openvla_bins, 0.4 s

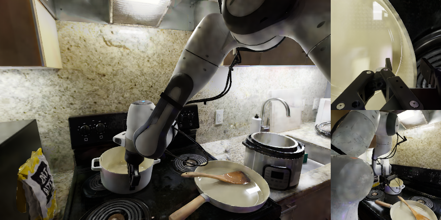R -139 296 654, -17 93 31, 35 35 -87, 49. Camera 490, -2 -97 -23

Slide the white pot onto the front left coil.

128 128 128 128 129 127 138
